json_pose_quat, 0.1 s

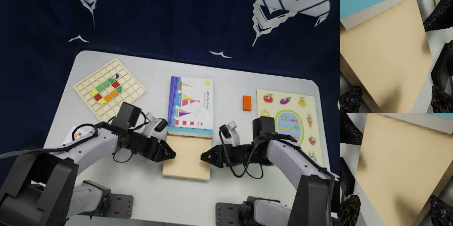R 171 -102 61, 2 80 -60, 28 -58 -76, 70. L 173 37 61, -5 -81 -59, -38 -53 76, 70. Camera -13 22 793, 41 2 -91, 8 -100 1
{"right": {"position": [0.171, -0.102, 0.061], "rotation": [0.440, -0.886, -0.125, -0.072], "gripper": 0.070}, "left": {"position": [0.173, 0.037, 0.061], "rotation": [0.449, 0.871, -0.187, 0.065], "gripper": 0.070}}

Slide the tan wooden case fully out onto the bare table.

{"right": {"position": [0.149, -0.088, 0.073], "rotation": [0.483, -0.863, -0.127, -0.081]}, "left": {"position": [0.152, 0.026, 0.081], "rotation": [0.494, 0.841, -0.209, 0.069]}}
